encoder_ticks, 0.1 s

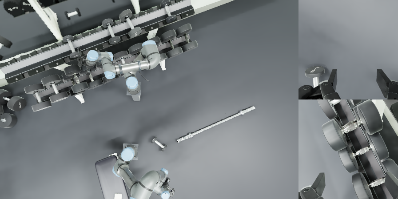R joints -71 -56 -111 -77 81 14, 382 -402 911, 46 -1 -89, 3 -100 3, 88. L joints 62 -125 -125 -19 100 7, -388 652 381, -10 -14 -98, 58 80 -17, 62. Camera -195 158 2266, 1 -21 -98, -100 -3 0
1240,1416,784,1168,2969,2209,88,2753,623,631,1833,3186,2130,62

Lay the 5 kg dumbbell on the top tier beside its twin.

1331,1352,771,1172,2957,2208,88,2753,623,631,1833,3186,2130,62
